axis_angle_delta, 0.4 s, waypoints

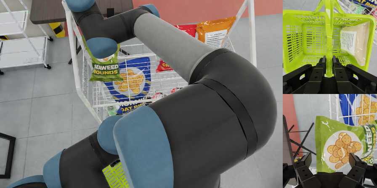R 704 90 1056, 34 -3 -94, -94 8 -34, 77. L 238 34 1006, 0 0 -100, 56 -83 0, 11. Camera 152 1 1651, 42 -7 -91, -15 -99 1

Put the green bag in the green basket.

right position: 0.3 0.0 -1.4; rotation: -0.11 0.99 0.00 1.1; gripper: 8.5
left rotation: 0.00 -0.01 -1.00 22.2; gripper: 0.0
